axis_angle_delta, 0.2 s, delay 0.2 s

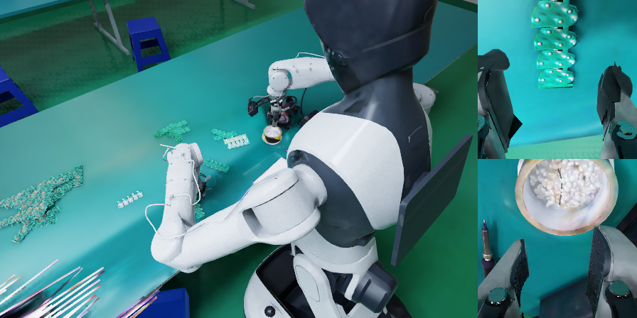R 476 -257 106, 0 0 -100, 77 -64 0, 40. L 397 244 53, 0 -1 -100, -24 -97 1, 54. Camera -174 501 999, 50 -42 -76, -65 -76 0

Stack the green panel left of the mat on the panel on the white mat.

right position: 0.0 0.0 0.0; rotation: -0.58 0.50 0.64 0.1; gripper: 4.0
left position: 0.3 0.0 -1.3; rotation: 0.86 -0.36 0.35 0.4; gripper: 5.3
